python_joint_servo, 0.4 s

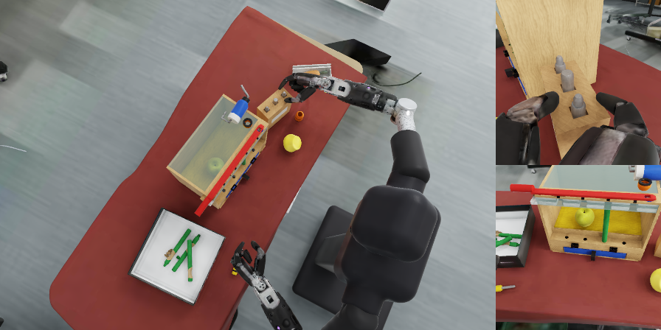R joints -21 -61 15 -75 -35 6 12, 445 -375 154, 63 70 -35, 74 -67 -1, 39, tips 19 6 142, 21 71 146, 4 36 87, -12 31 84, -31 30 83. L joints -7 34 -26 -101 30 -26 5, 338 160 201, 30 -80 52, 85 47 24, 23, tips 14 21 140, 13 68 145, 15 37 84, 30 31 80, 47 27 75. Camera 324 192 1409, 10 -21 -97, -91 -42 0
right.servo_j([-0.372, -1.056, 0.269, -1.310, -0.613, 0.102, 0.216])
right.gripper.move(0.039)
right.move_thumb(0.019, 0.006, 0.142)
right.move_index(0.021, 0.071, 0.146)
right.move_middle(0.004, 0.036, 0.087)
right.move_ring(-0.012, 0.031, 0.084)
right.move_little(-0.031, 0.030, 0.083)
left.servo_j([-0.131, 0.599, -0.451, -1.764, 0.530, -0.458, 0.088])
left.gripper.move(0.023)
left.move_thumb(0.014, 0.021, 0.140)
left.move_index(0.013, 0.068, 0.145)
left.move_middle(0.015, 0.037, 0.084)
left.move_ring(0.030, 0.031, 0.080)
left.move_little(0.047, 0.027, 0.075)

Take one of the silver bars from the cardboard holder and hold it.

right.servo_j([-0.373, -1.053, 0.268, -1.303, -0.610, 0.090, 0.214])
right.gripper.move(0.000)
right.move_thumb(0.019, 0.020, 0.140)
right.move_index(0.020, 0.058, 0.144)
left.servo_j([-0.183, 0.458, -0.472, -1.617, 0.637, -0.645, -0.011])
left.gripper.move(0.038)
left.move_thumb(0.014, 0.018, 0.140)
left.move_index(0.013, 0.071, 0.146)
